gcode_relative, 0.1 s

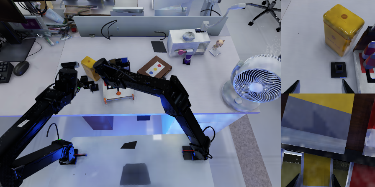R 446 105 154, 90 5 -44, -13 98 -16, 35. L 316 260 175, 76 10 -65, 13 -99 0, 47. Camera -121 -16 832, 48 -2 -88, -3 -100 1

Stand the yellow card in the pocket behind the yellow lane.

T1 G91 G1 X0.5 Y-1.8 Z-1.8 A1.5 B0.3 C0.0 S24.6
